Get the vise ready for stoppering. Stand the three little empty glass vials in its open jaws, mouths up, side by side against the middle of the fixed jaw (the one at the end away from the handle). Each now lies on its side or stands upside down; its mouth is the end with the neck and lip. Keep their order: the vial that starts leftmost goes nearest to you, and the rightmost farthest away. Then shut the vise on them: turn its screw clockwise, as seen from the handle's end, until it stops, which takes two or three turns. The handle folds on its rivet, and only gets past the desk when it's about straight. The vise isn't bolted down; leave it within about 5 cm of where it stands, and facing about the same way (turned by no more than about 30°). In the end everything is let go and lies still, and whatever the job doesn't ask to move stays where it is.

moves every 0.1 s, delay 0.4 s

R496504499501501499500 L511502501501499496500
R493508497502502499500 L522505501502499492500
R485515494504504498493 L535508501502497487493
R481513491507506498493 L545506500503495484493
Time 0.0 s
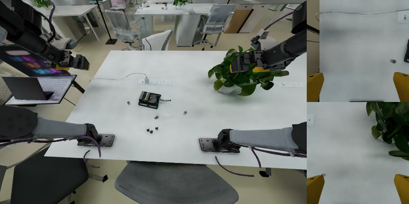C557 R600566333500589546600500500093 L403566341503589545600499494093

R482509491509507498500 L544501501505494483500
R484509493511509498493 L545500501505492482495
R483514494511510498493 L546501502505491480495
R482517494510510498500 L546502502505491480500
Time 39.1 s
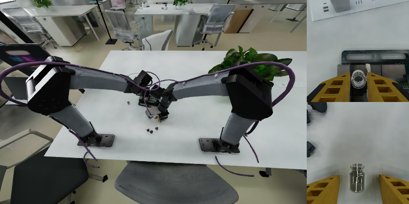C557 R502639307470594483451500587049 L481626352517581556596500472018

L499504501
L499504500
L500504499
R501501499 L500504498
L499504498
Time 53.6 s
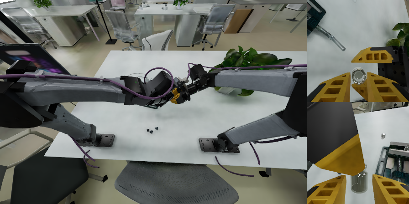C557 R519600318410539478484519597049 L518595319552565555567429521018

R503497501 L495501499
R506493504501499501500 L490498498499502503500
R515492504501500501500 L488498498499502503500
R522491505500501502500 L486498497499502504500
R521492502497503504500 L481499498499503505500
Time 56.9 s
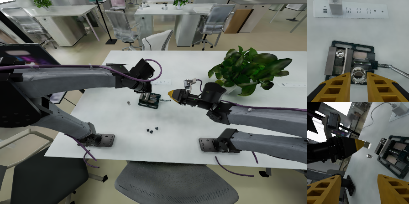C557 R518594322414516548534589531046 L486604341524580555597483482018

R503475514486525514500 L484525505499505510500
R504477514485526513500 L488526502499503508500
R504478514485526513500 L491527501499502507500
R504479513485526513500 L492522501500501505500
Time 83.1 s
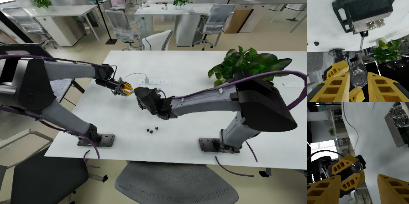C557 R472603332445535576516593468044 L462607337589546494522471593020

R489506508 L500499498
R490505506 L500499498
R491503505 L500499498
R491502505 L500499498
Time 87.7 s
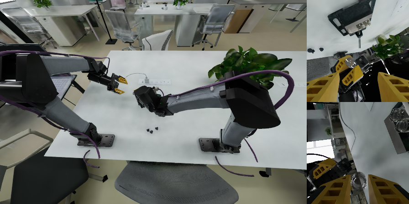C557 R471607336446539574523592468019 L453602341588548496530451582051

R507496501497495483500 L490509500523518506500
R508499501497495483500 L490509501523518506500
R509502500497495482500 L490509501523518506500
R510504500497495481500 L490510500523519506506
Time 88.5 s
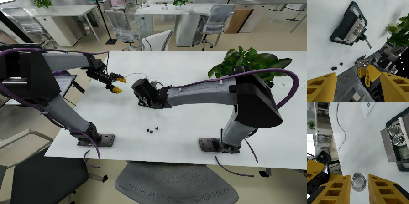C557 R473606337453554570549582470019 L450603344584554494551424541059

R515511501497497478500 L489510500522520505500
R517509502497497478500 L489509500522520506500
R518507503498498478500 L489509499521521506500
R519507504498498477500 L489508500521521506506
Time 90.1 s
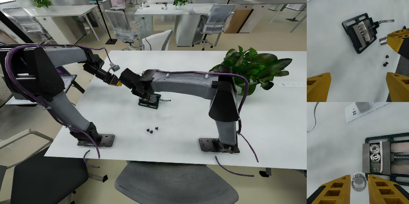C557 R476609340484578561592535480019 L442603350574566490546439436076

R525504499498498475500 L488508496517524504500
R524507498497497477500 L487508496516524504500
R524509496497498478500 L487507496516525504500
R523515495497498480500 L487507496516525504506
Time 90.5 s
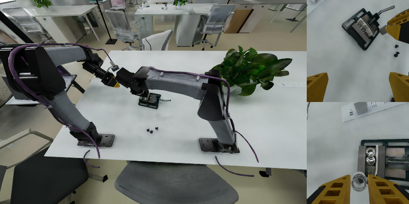C557 R477609341493580559597520484019 L440604351571569489531454417081

R520517497497499483500 L488507495514524504506
R519515497498499486500 L490507493510519504500
R517511497499500489500 L490507494510519503500
R516508498501501491500 L491506494511520502500
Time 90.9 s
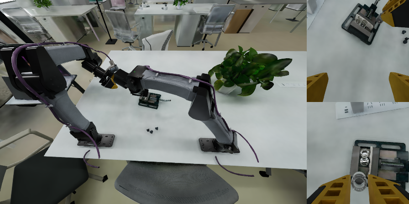C557 R478612342502582557599507487019 L437604352568572488513471405084

R516509498501501492500 L491507495512523501505
R515509499501501493500 L491508494513524500505
R510503501502501496500 L492509493509519500500
R505496503504501499500 L493508492506514501500
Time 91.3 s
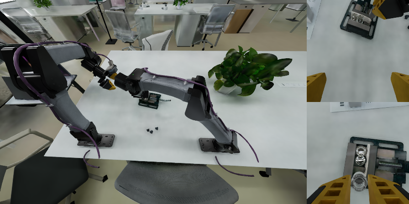C557 R479616341506583555599500489019 L436603352566574487497485401086

R502492505505502501500 L494507492503511502500
R504492504504502500500 L495507492500508502500
R505491503503502500500 L495507492498506503500
R506493502502502499500 L495507492497504503500
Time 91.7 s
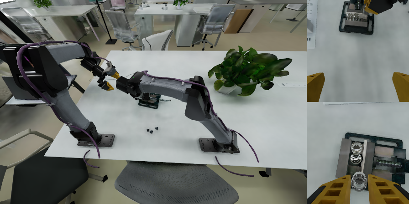C557 R480620341508584554599498489019 L435604353565575486480499402091

R507493502502502498500 L495506492496503503500
R508493501502502498500 L495506492496503503500
R508493501502502498500 L495506492496502503500
R508493501502502498500 L495506493496502503500
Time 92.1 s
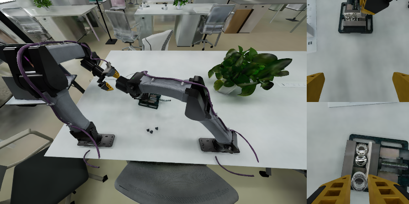C557 R479620342505583556599501489019 L435604353565575486476503403091

R509493501502502497500 L495506493496502503500
R509493501502502497500 L495506493496502503500
R509494501502502497500 L495506493496502503500
R508493501502502498500 L495506493496502503500
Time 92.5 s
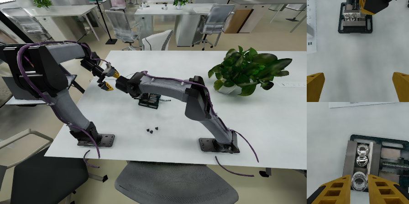C557 R478620342505583556599502489019 L435604353565575486475503403091

R508493501502502498500 L495506493496502503500
R509494500502502497500 L496506493496502503500
R509494501502502497500 L497504495497502502500
R509494501502502497500 L499502496
R509494500501502497500 L499501498
R509494500501502497500
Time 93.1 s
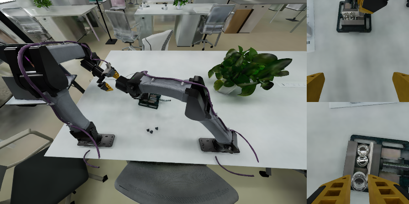C557 R478620342505583556599502489019 L434605352564575484474501403091

R508493501502502497500
R508493501502502498500
R511487503503503498500
R515482506505504499500
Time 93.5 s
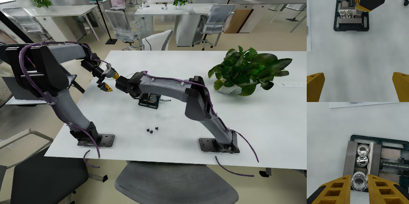C557 R478620342505583556599501489019 L434605351563576482473500404091

R515487506504504498500
R514493507503503499500
R511500506502503499500
R510507505502502498500
R508507504501502498500
R507509504501502497500
R507511503500502496500
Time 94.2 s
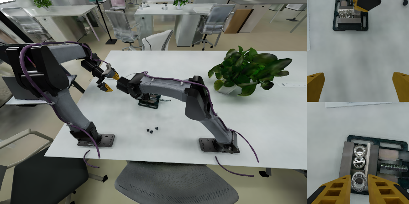C557 R480623343508583556599499488019 L434605351563576482473499404091

R507513503500501496500
R506515503500501496500
R505516504500501496500
R506515503500501496500
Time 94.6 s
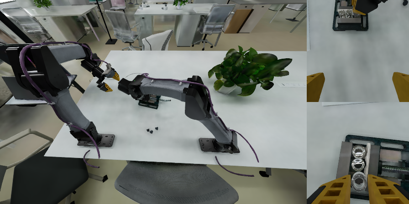C557 R480624343507582556599500488019 L434605351563576482473499404091

R507513502500501496500
R506508501500501497500
R504505499500500498500
R503503497499500498500
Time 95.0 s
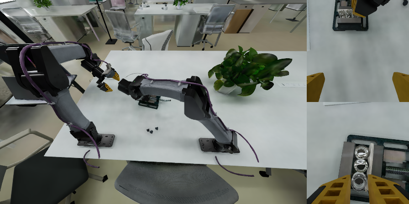C557 R479627344507582557599500488019 L434605351563576482473499404091

R503503497
R503503497
R503503497
R503503497
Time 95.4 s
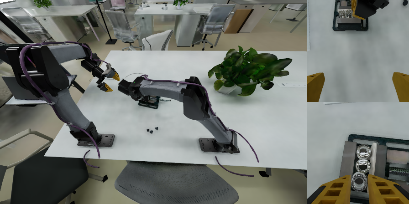C557 R479627344506582557599501488019 L434605351563576482473499404091

R503503497
R503502497
R503503497
R503502498
R503502498
R503502498
R503502498
R503502498
R503502498
R503502498
R503502498499500499514
R502502498499500499514
R502502499499500499509
R502502498
R502502498
R502502498
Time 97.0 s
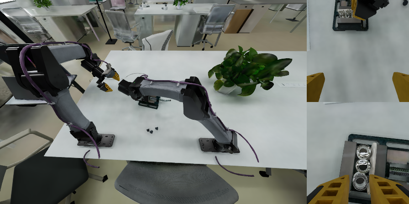C557 R479627344506582557599501488032 L434605351563576482473499404091

R500495499500500500505 L507501498
R498488501501500502505 L514502497
R498480501501500502511 L517500497501500499500
R499473500501500502509 L518497498503499498500
R502462499501500502507 L520497500504499497500
R506455497501499501500 L522496502505499497500
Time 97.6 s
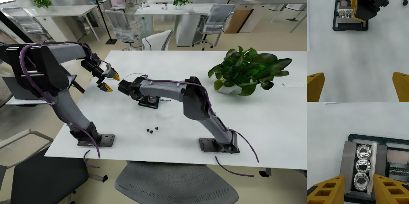C557 R479627344506582557599501488036 L434605351563576482473499404091

R509460497 L521494503506499497500
R513465495500495498500 L524494502506499497500
R518469494501492497500 L526494502506498497500
R525470490501486494500 L530495501506499497500
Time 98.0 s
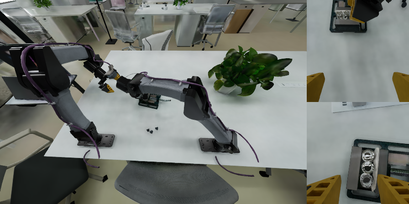C557 R477620345503581559599505488047 L437607350562575479472496404091

R527470489502482494500 L532496502506499497500
R525470491503479495500 L533496503506499497500
R522472493503477496500 L534496504506498497500
R521474493503476496500 L535496504507498497500
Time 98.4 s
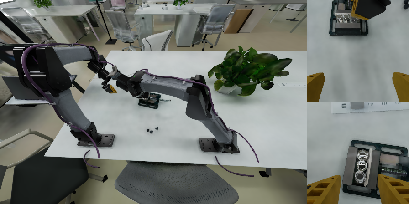C557 R482618343506582557600497495047 L442609349562576479471496404091

R521476493503475495500 L535496503507498496500
R521477492503475495500 L535497503506498496500
R520477492503475495500 L535498505506498496500
R521478492503475495496 L536500505505498496500
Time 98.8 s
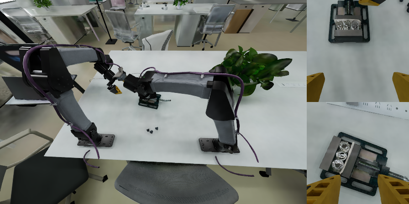C557 R491615338503582557598486516047 L450611349560577478470496405091

R521479491502475494500 L536503504504498496500
R522480490502474494500 L534506503503498495500
R521481490502474494500 L531508503502498495500
R522482489502474494500 L529509503502498495500
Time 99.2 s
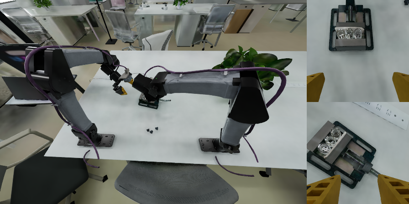C557 R500613335498582557589476538046 L458612349559578478470497405091

R522482489502474494500 L528510503502498495500
R523484488502474493500 L526511502502498495500
R524485487502475493500 L524512501502499495500
R524487486501475492495 L520512503502499495500
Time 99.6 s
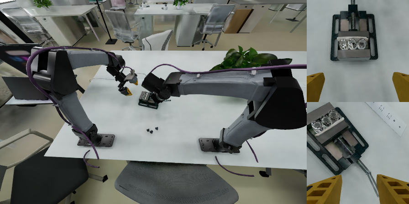C557 R508611331493583556575467558043 L465614349559578479470498405091

R525488486500475492495 L517513504502499495500
R522489488501475493500 L514511503502499496500
R521491489501475494500 L512509502502499496500
R515499493501480495500 L512506501502500496500
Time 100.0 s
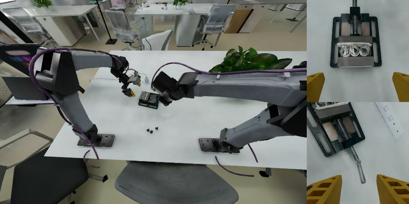C557 R517609328490584553555460573041 L470617348560578480471498404091

R509505497500485497500 L511505501502500496500
R503508500500490498500 L511504501501500496500
R500506501500493500500 L511504500501500496500
R498503501501495502500 L511503500501500496500
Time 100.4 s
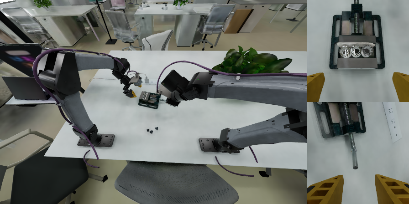C557 R524608325487585551534456583039 L470620349560578480472498404091

R499505500500496502500 L511503500501500496500
R500508499499497502500 L511503500501500496500
R500508499498498501500 L511503500501500496500
R500509499 L511503500501500496500
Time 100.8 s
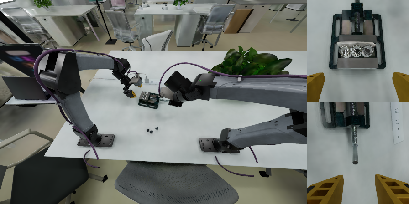C557 R526610326487586550525454585039 L470620349560578480472497404091

R499508499498499501500 L511502500502500496500
R499507499 L510502500502500496500
R499504499 L507500501502500497500
R499503499499499503500 L506498503502500497500
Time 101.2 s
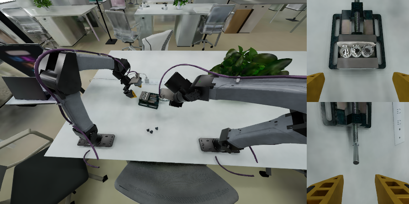C557 R526612326488586549523454586039 L470621349560578480472497404091

R499502499499500503500 L505498503502500497500
R498502499499500503500 L505498502502500497500
R498502499499500503500 L505498502
R498502499499500503500 L504498502
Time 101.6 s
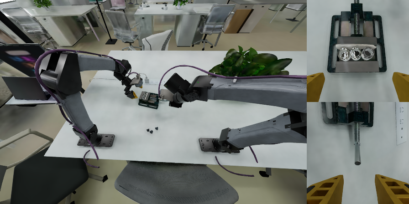C557 R526613326489587549522455586039 L472622349561577480472497404091

R499502499499500503500 L504498502
R499502499499500503500 L504498501
R498502499499500503500 L504498502
R498502499499499503500 L504498502
R498502499499500503500 L504498502
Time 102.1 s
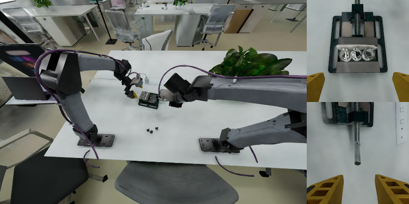C557 R526613326489587549522455586039 L472622349561577481472498404091

R499502499499500503500 L504498501
R498502499499500503500 L504498501
R499502499499500503500 L503498501
R499502499499500503500 L503498501
R498502499499500503500 L503498501
R496507499497499504500 L503500501
R494513499496498505500 L503502501501500499500
R492516502496498505495 L503508500501500500500
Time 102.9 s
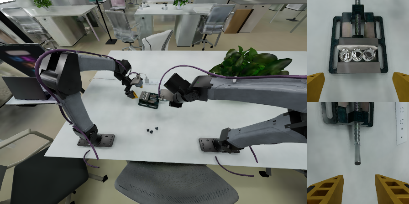C557 R526613326489587549522455586039 L472622349562576481472498404091

R491517504497498505495 L503513499
R490517507498499505495 L504518498501500501500
R491517508498499505500 L505521500
R493512506499499505500 L505515502
R494512505499499504500 L504513504
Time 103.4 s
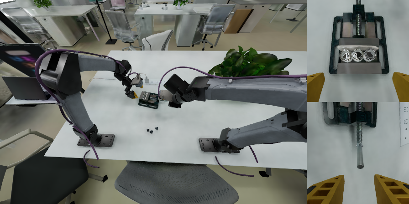C557 R525617327488588546522457588034 L472623349562576481472499404091

R494510504500499504500 L504512504
R495511504499499504500 L504513503
R497509502499499504500 L503511502
R497507502499499504500 L502509502
